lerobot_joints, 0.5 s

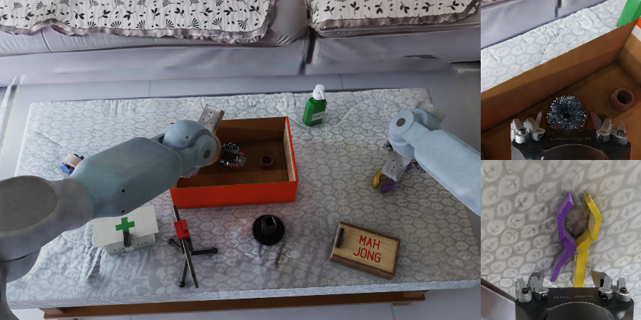R joints 20 52 -81 50 -32 14 -46, 683 -455 15, 34 -31 -89, 67 74 0, 71. L joints -24 -78 84 -54 -110 30 -13, 712 -1 31, 46 -26 -85, -49 -87 -1, 76. Camera 116 -3 967, 52 -2 -85, -5 -100 0
{"right_j1.pos": 20.5, "right_j2.pos": 52.0, "right_j3.pos": -80.9, "right_j4.pos": 50.4, "right_j5.pos": -31.6, "right_j6.pos": 14.5, "right_j7.pos": -45.6, "right_grip.pos": 69, "left_j1.pos": -23.9, "left_j2.pos": -77.6, "left_j3.pos": 84.5, "left_j4.pos": -54.1, "left_j5.pos": -110.4, "left_j6.pos": 29.7, "left_j7.pos": -13.3, "left_grip.pos": 74}

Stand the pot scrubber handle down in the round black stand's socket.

{"right_j1.pos": 20.4, "right_j2.pos": 52.2, "right_j3.pos": -80.9, "right_j4.pos": 50.1, "right_j5.pos": -31.6, "right_j6.pos": 14.8, "right_j7.pos": -45.5, "right_grip.pos": 50, "left_j1.pos": -24.9, "left_j2.pos": -78.1, "left_j3.pos": 87.4, "left_j4.pos": -54.0, "left_j5.pos": -112.3, "left_j6.pos": 28.3, "left_j7.pos": -12.1, "left_grip.pos": 0}
